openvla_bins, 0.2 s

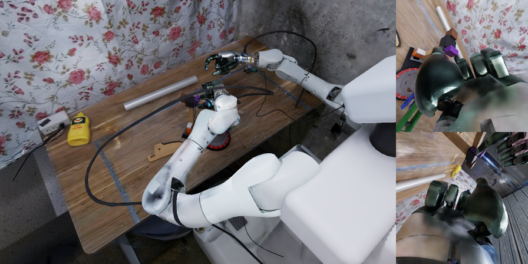R 55 -267 1059, -74 55 -38, 67 58 -46, 35, tips 41 -134 244, 42 -180 244, 37 -138 147, 59 -137 142, 72 -143 123. L 6 -134 1032, -79 4 61, 38 -76 53, 38, tips -35 147 232, -33 196 230, -9 153 138, 12 156 132, 27 165 118. Camera 1002, 0 -59 -81

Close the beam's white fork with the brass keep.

128 128 128 128 128 128 97 128 128 128 128 128 128 128 128 128 128 128 128 128 128 128 144 128 115 128 128 128 110 128 128 128 128 128 128 128 128 128 128 128 128 128 128 128
